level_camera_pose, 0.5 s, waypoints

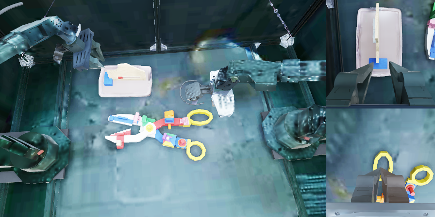R 180 671 286, -1 100 0, 8 0 -100, 0. L -229 644 439, 38 93 0, 1 0 -100, 29. Camera 795, -1 93 37, 100 1 0
R545668321499600500508500400000 L443661360538593500501500400029

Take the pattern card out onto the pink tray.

R545668322499600500508500400000 L442659360538593500502500400030
